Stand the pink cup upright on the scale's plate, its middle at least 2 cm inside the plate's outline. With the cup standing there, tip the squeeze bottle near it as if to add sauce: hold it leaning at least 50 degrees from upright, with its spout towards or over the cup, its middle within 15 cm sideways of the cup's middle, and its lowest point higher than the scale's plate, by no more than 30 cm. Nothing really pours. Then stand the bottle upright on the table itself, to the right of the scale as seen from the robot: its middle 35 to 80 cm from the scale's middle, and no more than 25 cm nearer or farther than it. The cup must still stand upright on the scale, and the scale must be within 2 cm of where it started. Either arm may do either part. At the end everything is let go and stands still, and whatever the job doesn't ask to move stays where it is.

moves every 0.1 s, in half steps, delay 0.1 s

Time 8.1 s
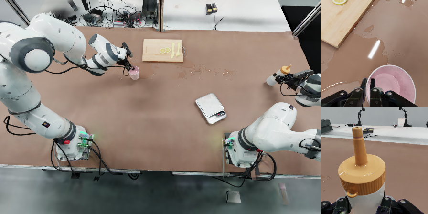C566 R706727422473544586595499530043e695646270 L450732434546587516546492412006e383599349

R487480474492498498490 L483462469
R483492475492496498490 L483478471
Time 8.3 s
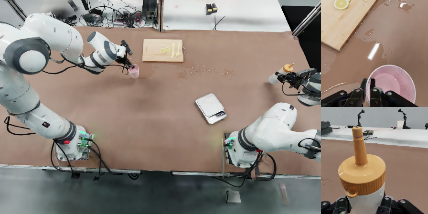C566 R706725421474544586595499530043e694644269 L450729434546587516546492412006e382597347

R483496477492496500490 L483484473
R485494479492496500490 L485484477
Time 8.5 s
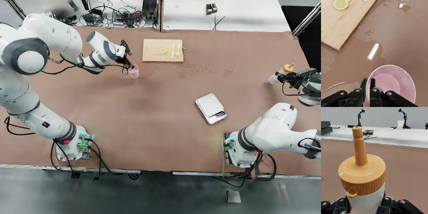C566 R705725421473544586595499530043e694644269 L450729433546587516546492412006e382597347

R487494478492498500490 L485482479
R487494478492498500490 L485482479
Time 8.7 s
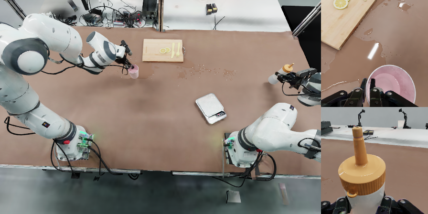C566 R705725421473544586595499530043e694644269 L450729433546587516546492412006e382597347

R487494478492498498490 L487482478
R487494478492498498490 L487482478
R489494478492498498490 L487482478
R489494478494498498490 L487482478
R489494478494498498490 L487482478
R489494478494498498490 L487482480
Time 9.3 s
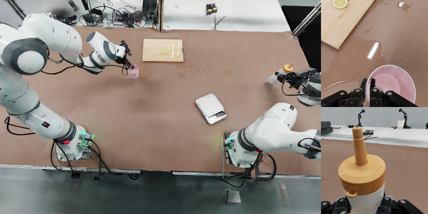C566 R705725421473544586595499530043e694644269 L450729432545588515546491411006e381597346

R489494478494498498490 L489482484
R489494478494498498490 L494488488
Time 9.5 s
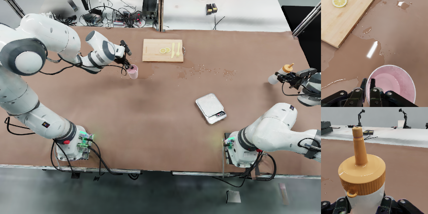C566 R705725421473544586595499530043e693644268 L449728431545588514546491412006e380596345

R489494480494498498490 L498494492
R491496484494498500490 L500498496
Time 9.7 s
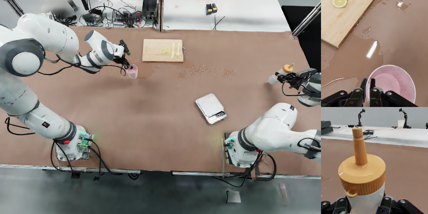C566 R704725420473545585595499531043e692642268 L448727431545588514546491412006e380596344

R496500492
R498500498
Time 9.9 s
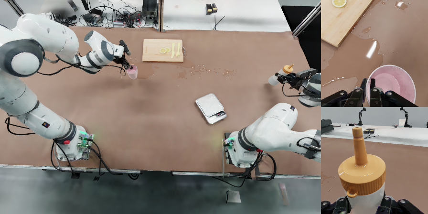C566 R704725418473546584595499531043e692641268 L448727430545588514546491412006e380595344

hold
hold
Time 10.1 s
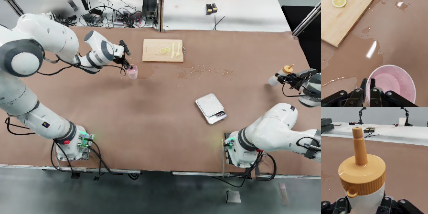C566 R704725418473547584595499531043e691640268 L448727430545588514546491412006e380595344

hold
hold
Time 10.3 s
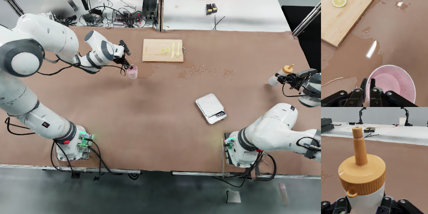C566 R704725418473547584595499531043e691640268 L448727430545588514546491412006e380595344

hold
hold
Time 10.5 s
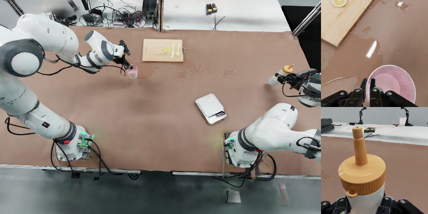C566 R704725418473547584595499531043e691640268 L448727430545588514546490412006e380595344

hold
hold
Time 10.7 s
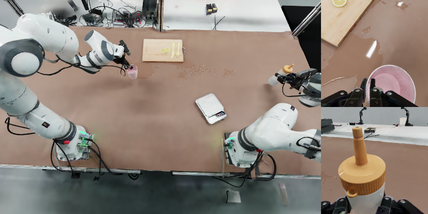C566 R703725418472547584595500531043e691640268 L448727430545588514546490412006e380595344

hold
hold
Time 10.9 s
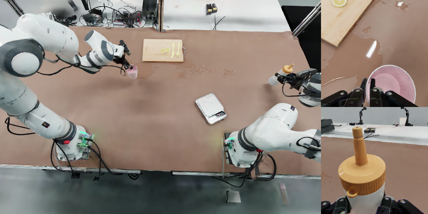C566 R703725418473547584595500531043e691640268 L448727430545588514546490412006e380595344

hold
hold
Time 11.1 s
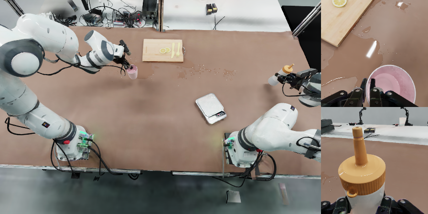C566 R704725418473547584595500531043e691640268 L448727430545588514546490412006e380595344

R502502502
R502502502
L522500491
L543498482
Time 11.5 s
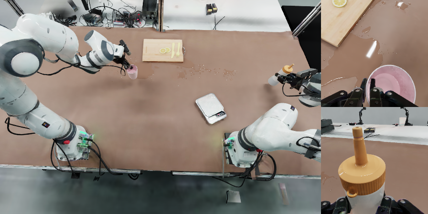C566 R704725418473547584595500531043e691640268 L449727430545588514546490412006e380595344

L581496469
L609494462
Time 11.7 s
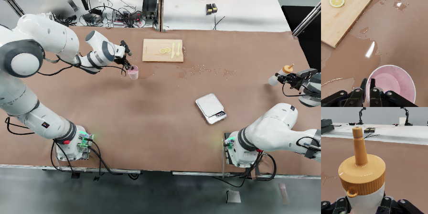C566 R704725418473547584595500531043e691640268 L452727427545588513546489412006e381595343

L643494457
L665496454
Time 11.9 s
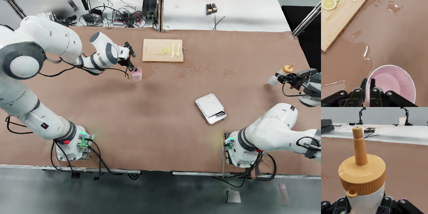C566 R704724418473547584595500531043e691640268 L461725422545588512546489412006e383595342

L680502454
L691510455
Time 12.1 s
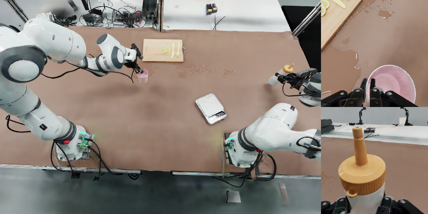C566 R704724419473547584595500531043e691640268 L474723416545588513545489412006e386596340

L695516457
L697520461
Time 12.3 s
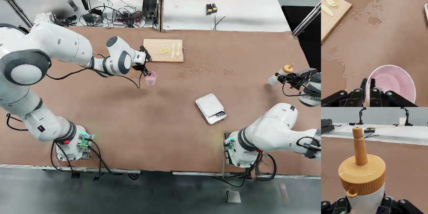C566 R704724419473547584595500531043e691640268 L487721410545588512545489411006e391597340

L697522465
L699520467
